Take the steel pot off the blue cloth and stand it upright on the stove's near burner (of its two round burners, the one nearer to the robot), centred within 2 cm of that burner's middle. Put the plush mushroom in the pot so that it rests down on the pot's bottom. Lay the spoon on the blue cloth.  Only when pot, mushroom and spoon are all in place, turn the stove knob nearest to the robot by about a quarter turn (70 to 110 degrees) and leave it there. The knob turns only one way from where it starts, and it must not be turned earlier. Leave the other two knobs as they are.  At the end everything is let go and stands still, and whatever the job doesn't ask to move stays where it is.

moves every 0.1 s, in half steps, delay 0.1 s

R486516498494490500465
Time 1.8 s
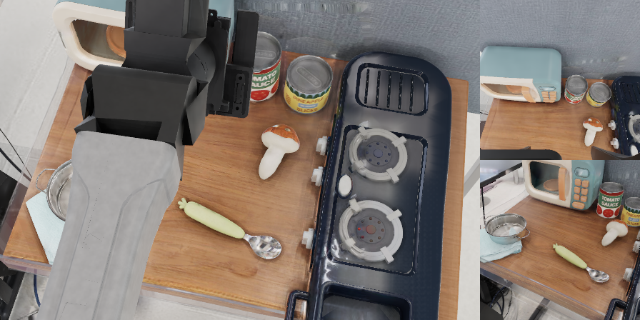C563 R491648350510567573599501486073

R474532497487480501465
R460550495479468500477
R446570491471460500500
R437586488465454500508
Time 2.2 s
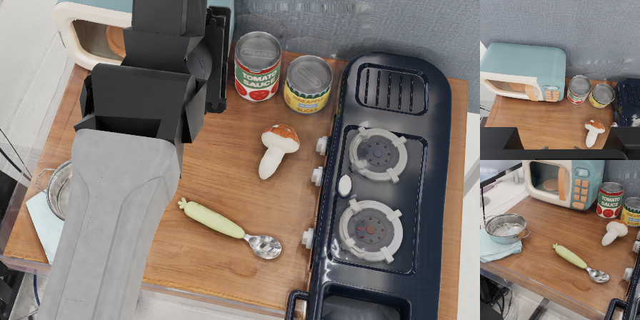C563 R489649350506568573600500492036

R435594479462452502500
R434594475462450502500
R435596471460450501500
R434598469458450501500
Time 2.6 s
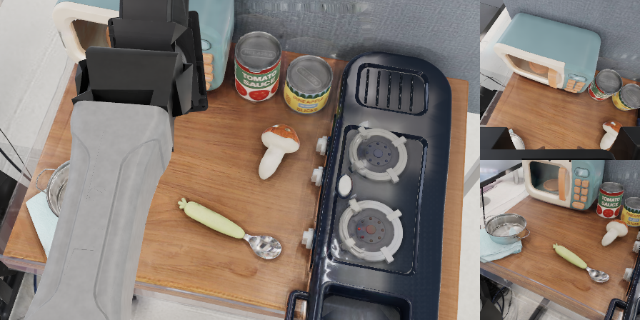C563 R481658351491577563599499514039

R436598467458450501500
R439594466460452501500
R441586467462452502500
R457564469470464502500
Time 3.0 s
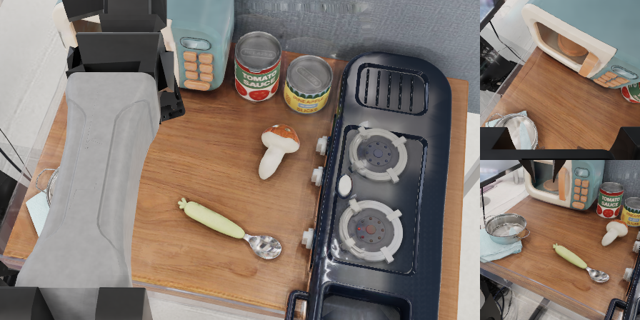C563 R472670350479586547593503536039

R460556472472468503500
R465546476477472502500
R464544479477472502500
R468540481479474502500
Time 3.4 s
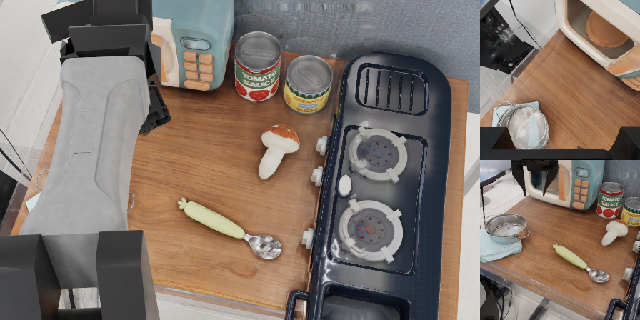C563 R466678348473590534587507549039

R474532482481478501500
R478528481483482501500
R478526481485484502500
R478526481485484502500
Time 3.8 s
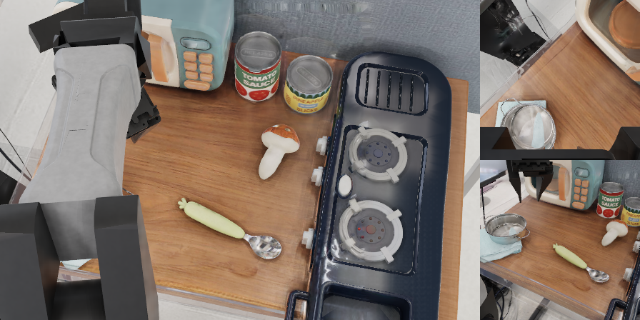C563 R463681348471592527582510556039

R480526482485484502500
R480526482485484502500
R484522483485488502500
R486518484487492502500
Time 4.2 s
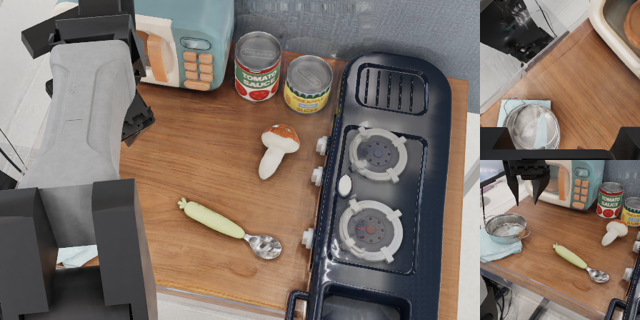C563 R461684347469592522579512560039

R490514485489494501500
R492512485489494501500
R492512485489494501500
R492512485489496501500
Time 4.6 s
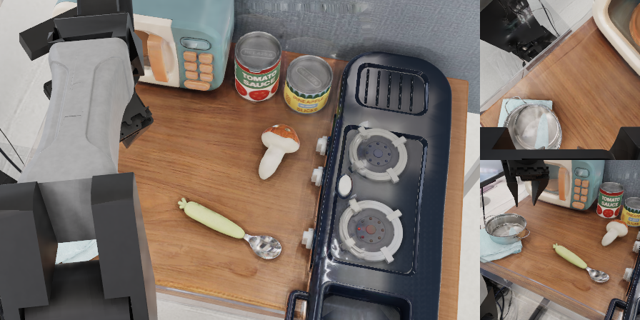C563 R461684347469593520578513562039

R492512485491496502500
R495508488494498500500
R498504493
R501504496
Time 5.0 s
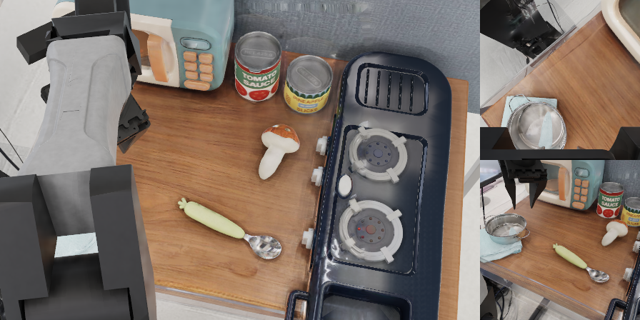C563 R460685346468593517577515562039

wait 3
R500524500500498500500
R498542499500494500500
R498544499
R497546503502494501500
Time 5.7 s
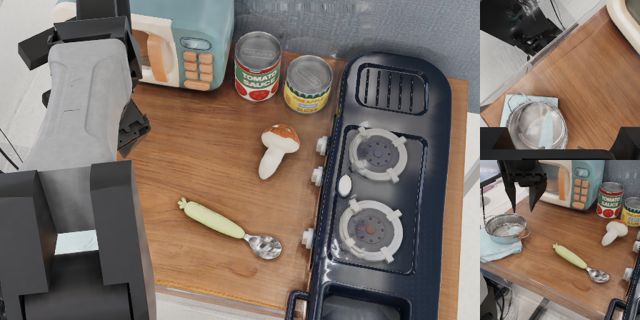C563 R460688344468594514576516563039

R495538511506494502500
R494534513508494502500
R494532513506496502500
R495526511506496502500
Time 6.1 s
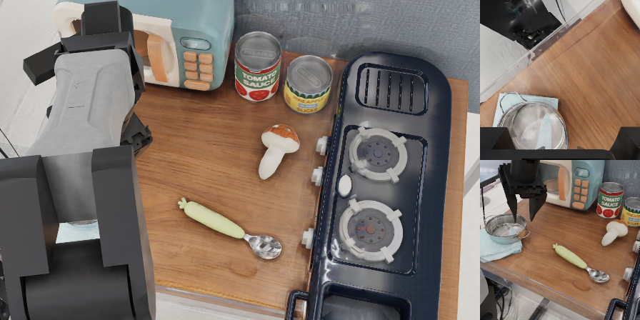C563 R460694344467594513574517565039

R497522512506498500500
R497520510
R498522508
R500524506
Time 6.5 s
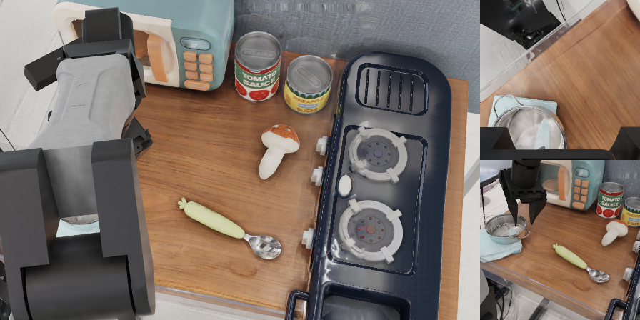C563 R459697345467593513573517566039

R501520504
R500514506
R500508506
R500506506
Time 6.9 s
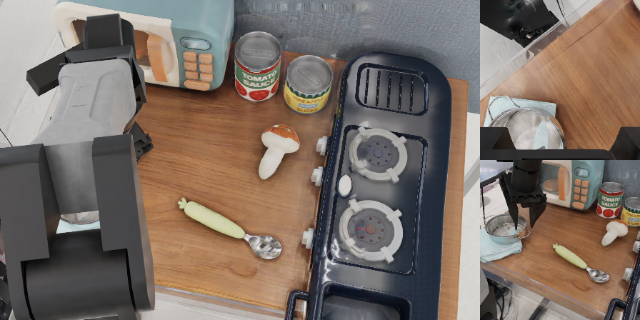C563 R459699345467593513573517566039

R501506504
R501506504
R501504502
hold
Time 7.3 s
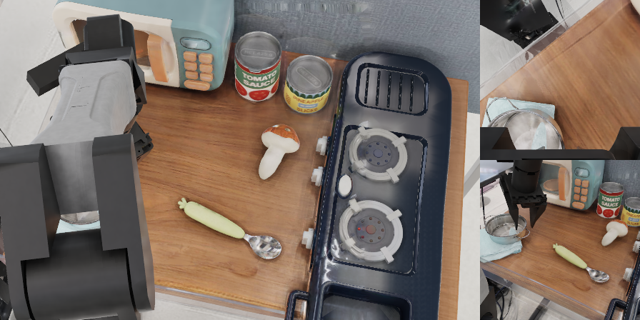C563 R459700345467593514573516566039

hold
hold
hold
R500500500500500500462
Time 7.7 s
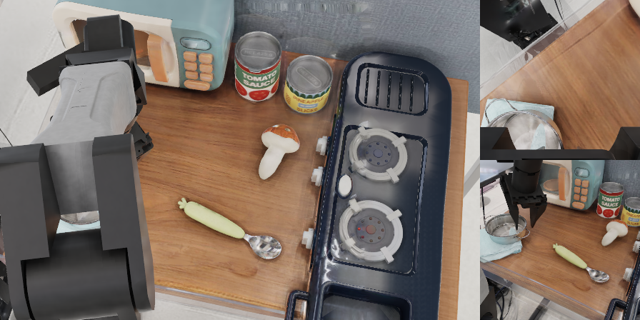C563 R459700345467593515573516566039

R500500500500500500462
R501500498500500500475
R502500499500500500494
R502500499500500500494
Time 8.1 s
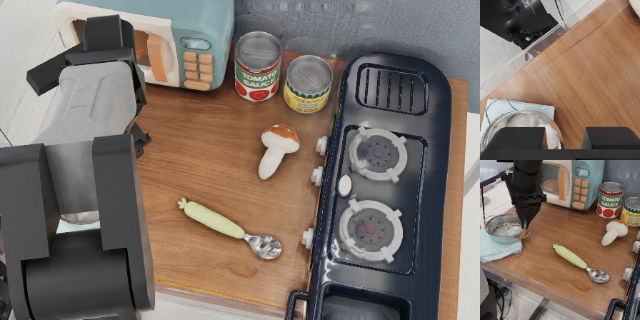C563 R459700345467593515573516566007

R502500499500500500494
R502482499
R502464499
R502438499
R502412501
R500418506
R500434506
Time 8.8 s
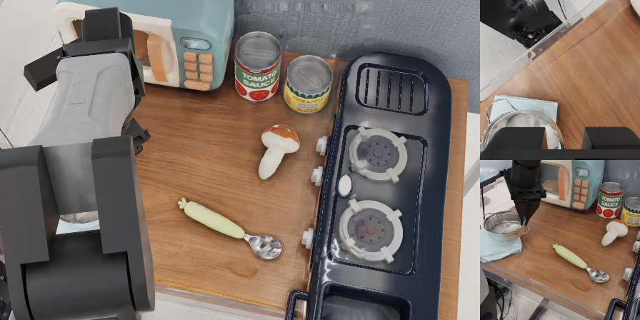C563 R459695345467593513573517566007

R501460498
R502474494
R502474501
R501474502
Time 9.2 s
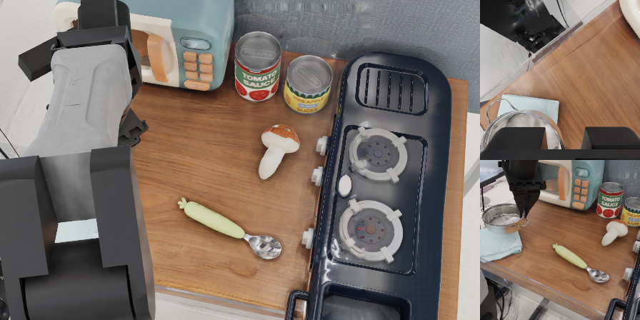C563 R459692345467593513573517566007

R500474506
R500478508
R500486506
R501496502
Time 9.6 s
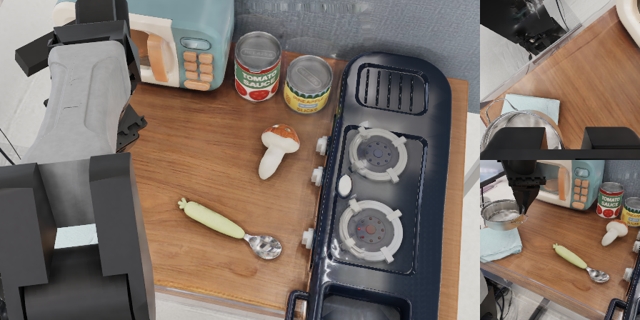C563 R459689345467593515573516567007

hold
R501504498
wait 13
R523498494498504499494
R544492490498510499494
R569486484498516499494
R585478478500520500494
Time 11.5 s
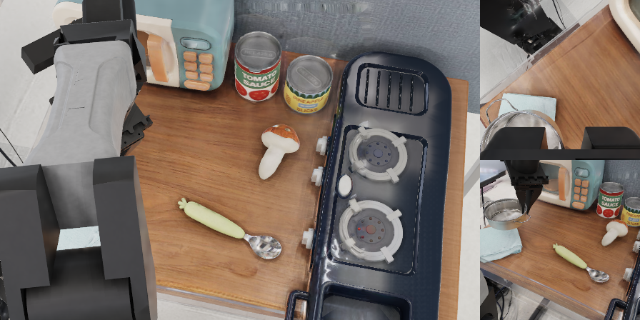C563 R462689345467593515575516564007

R584472474500518500494
R583474472500518500494
R582478469498516501494
R582484467498516501494
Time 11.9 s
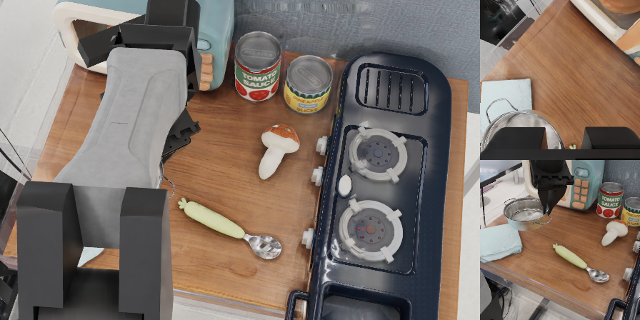C563 R479685343471593522584514552007

R556488472498508501494
R553490474499508504494
R558490473499508504494
R570488472499510504494
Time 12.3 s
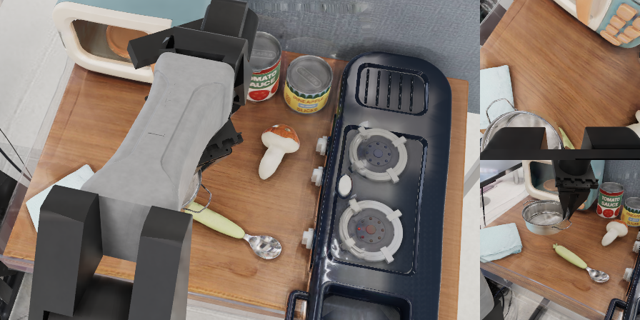C563 R490684340473593523589515544007

R557488477499508502494
R555488480501506502494
R560486486501506502494
R573486485503510503494
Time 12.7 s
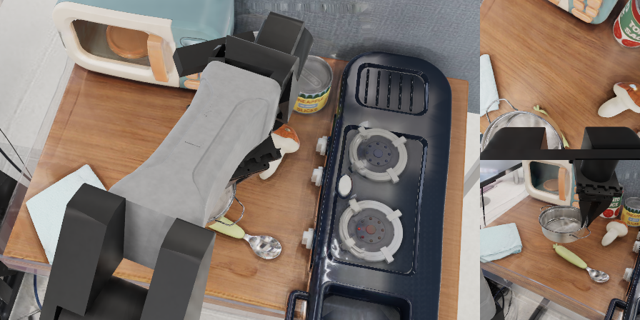C563 R499684336475594524592515537007

R560488492503508503494
R559496492501508504494
R561500490498508506494
R574498488498512506494
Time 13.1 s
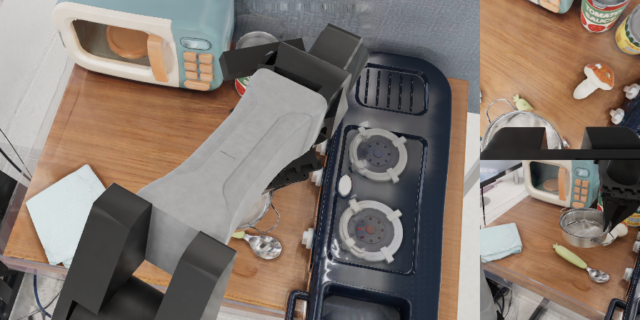C563 R511683333478594527595514529007

R561496490501510504494
R559496490501508502494
R560498488501508504494
R574498488501512504494
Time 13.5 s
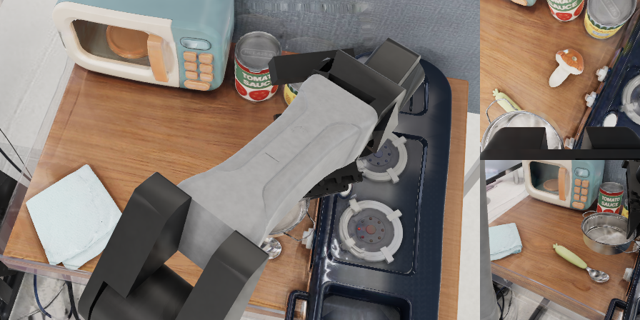C563 R522683331480594529597514521007

R561500490501510504494
R562500488501510504494
R562498488501510504494
R576498488501512504494
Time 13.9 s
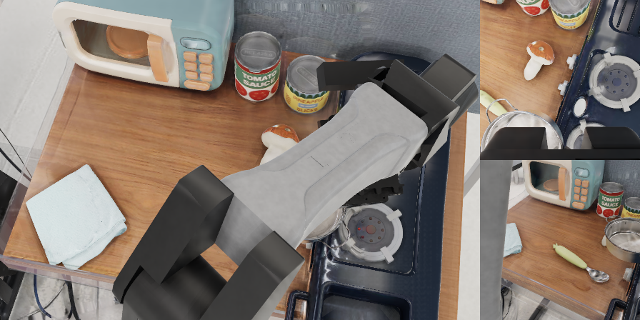C563 R533683329483594531598514513007

R562500488501510504494
R560500486501510504494
R556502487500510506494
R561502490500510506494
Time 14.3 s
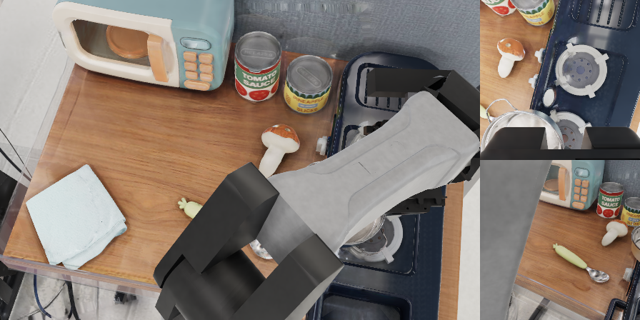C563 R545683326486594532599514505007

R555504489500510506494
R536516490500506506494
R518524495500502506494
R511528499500500506494
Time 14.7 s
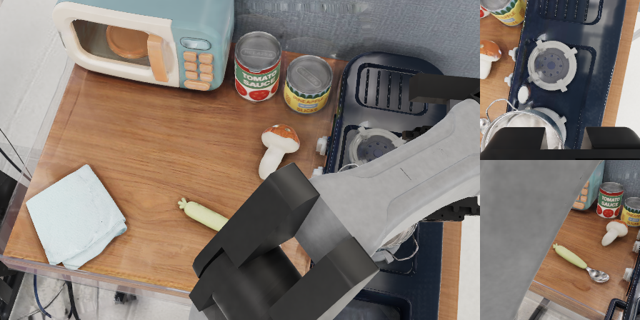C563 R554684324488594533599514498007

R512528501
R512524501501500502494
R510524503
R507526504
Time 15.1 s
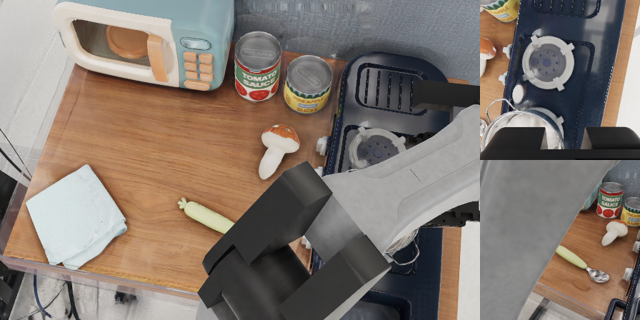C563 R555686324487594533599515497007

R503530503
R501532502
R501528502
R502524501
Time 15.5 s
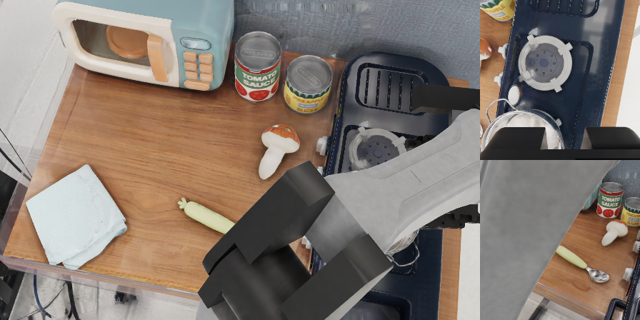C563 R555688324487594533599514497007

R501520502
R501518502
R502516501
R500516500
